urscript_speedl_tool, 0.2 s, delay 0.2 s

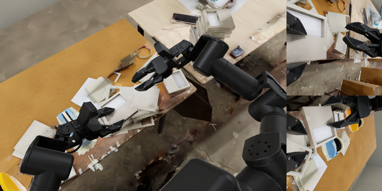R -30 757 474, -79 54 -29, -34 0 94, 37. L -103 788 338, 64 55 54, 65 -1 -76, 59. Camera 948, 0 88 48, 100 0 0

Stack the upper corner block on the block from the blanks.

speedl(in_tool([-0.135, 0.013, -0.128, -0.74, 0.00, 0.47]), a=5) # right
rq_move(165) # right
speedl(in_tool([-0.105, -0.034, -0.154, 0.78, -0.01, -0.53]), a=5) # left
rq_move(212) # left
